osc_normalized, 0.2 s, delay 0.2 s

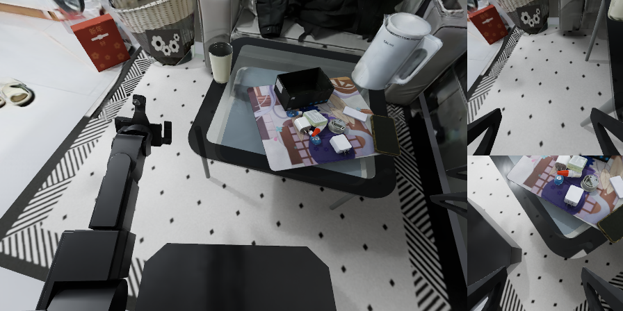R 380 -411 194, 42 40 -81, 69 -73 -1, 82. L 611 279 72, 83 11 -54, 3 -99 -15, 99. Base. Camera 216 23 581, 50 0 -87, 2 -100 2

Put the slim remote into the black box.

[0.000, 0.000, 0.000, 0.000, 0.000, 0.000, -0.63, 0.000, 0.000, 0.000, 0.000, 0.000, 0.000, -0.99, 0.061, -0.017, 0.009]
